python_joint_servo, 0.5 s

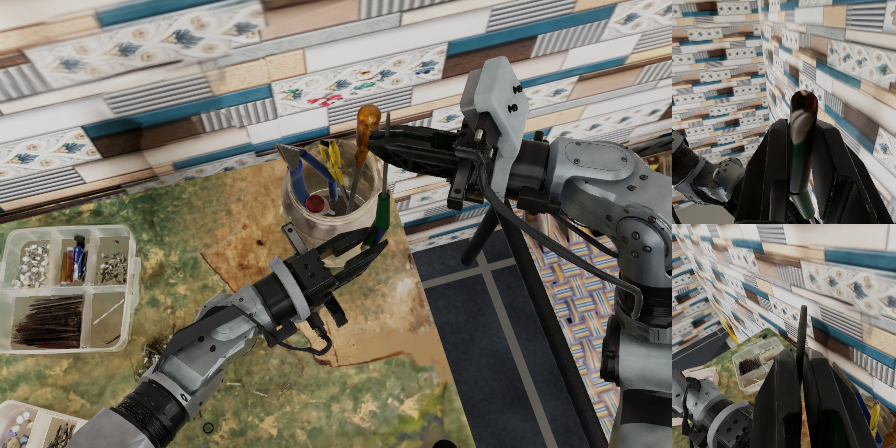R joints -76 -44 -6 5 60 70 33, 371 -53 359, 50 86 -14, 82 -51 -26, 3. L joints -78 51 -81 8 106 18 21, 342 -47 211, 34 -94 -4, 94 34 7, 11. Camera 129 43 828, 36 -8 -93, -23 -97 0
right.servo_j([-1.333, -0.770, -0.111, 0.086, 1.047, 1.226, 0.584])
right.gripper.move(0.003)
left.servo_j([-1.360, 0.892, -1.412, 0.139, 1.850, 0.313, 0.364])
left.gripper.move(0.011)

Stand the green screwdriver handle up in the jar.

right.servo_j([-1.313, -0.797, -0.132, 0.073, 1.061, 1.229, 0.599])
right.gripper.move(0.028)
left.servo_j([-1.418, 0.896, -1.515, 0.145, 1.797, 0.372, 0.350])
left.gripper.move(0.000)
